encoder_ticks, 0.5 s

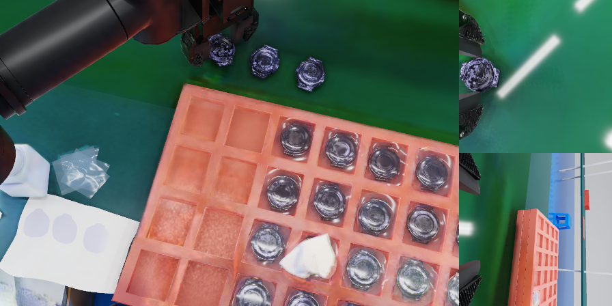R joints 1 -15 -32 -147 -15 71 35, 477 -324 156, 92 28 -29, 28 -96 -3, 82. L joints -84 24 -84 -63 169 6 86, 569 119 21, 0 0 -100, 70 -72 0, 46. Camera 205 19 813, 24 6 -97, 23 -97 0
2064,1881,1686,375,1873,2861,2449,82,1091,2320,1088,1329,3975,2119,3022,46

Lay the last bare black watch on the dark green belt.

2064,1881,1686,375,1873,2861,2449,82,1093,2319,1084,1330,3971,2123,3020,61
